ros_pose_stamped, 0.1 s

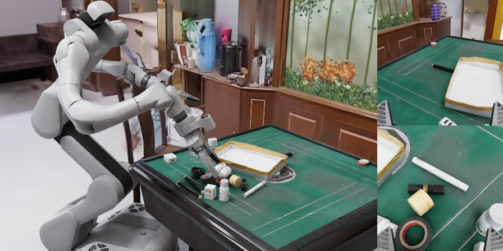R 583 -140 95, 54 15 -83, 24 -97 -2, 110. L 336 263 205, 93 0 -37, -1 -100 -2, 119. Camera 1032 -1661 847, -33 88 -34, 94 35 0
right_pose: {position: {x: 0.5827, y: -0.1395, z: 0.0947}, orientation: {x: -0.949, y: -0.111, z: -0.290, w: 0.047}}
right_gripper: {position: 0.1097}
left_pose: {position: {x: 0.3363, y: 0.2628, z: 0.2051}, orientation: {x: -0.828, y: 0.009, z: -0.560, w: 0.008}}
left_gripper: {position: 0.1191}

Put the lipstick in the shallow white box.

right_pose: {position: {x: 0.6221, y: -0.1098, z: 0.1010}, orientation: {x: -0.947, y: -0.127, z: -0.293, w: 0.042}}
right_gripper: {position: 0.1101}
left_gripper: {position: 0.1190}
